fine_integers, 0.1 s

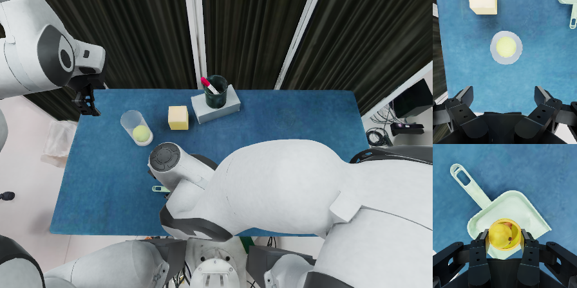R 252 127 63, -2 0 -100, 82 -58 -1, 41. L 456 382 272, 0 1 -100, -100 -10 0, 85. Camera 111 4 856, 37 3 -93, 8 -100 0
25223,12723,6294,-27840,-14456,280,4089,45572,38249,27199,-23251,21040,123,8492

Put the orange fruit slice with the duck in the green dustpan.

25473,11959,6592,-27865,-14640,21,153,45551,38272,27219,-23241,21051,149,8500
